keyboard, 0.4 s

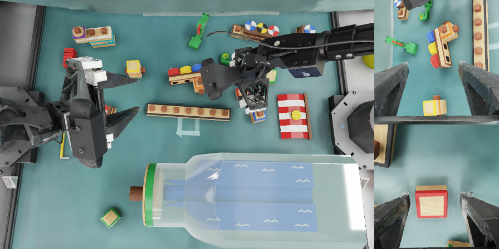R 150 643 227, -2 100 1, -20 -1 98, 50. L -99 448 148, 72 57 39, -2 58 -81, 49. Camera 667, 1 98 21, 100 -1 0

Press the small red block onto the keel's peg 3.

R> f1 x1
